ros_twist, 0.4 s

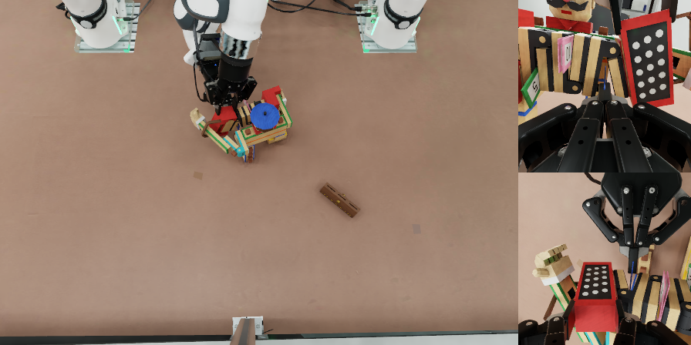R 426 -54 221, 36 -22 -91, -33 88 -34, 45. L 392 -42 144, 93 37 0, 37 -92 15, 1. Camera 885 16 1050, -32 2 -95, 1 100 2

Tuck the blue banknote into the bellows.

right_twist: {linear: {x: 0.000, y: 0.000, z: 0.000}, angular: {x: 0.00, y: 0.00, z: 0.00}}
right_gripper: {position: 0.004}
left_twist: {linear: {x: -0.001, y: -0.001, z: 0.000}, angular: {x: 0.00, y: 0.00, z: 0.00}}
left_gripper: {position: 0.000}
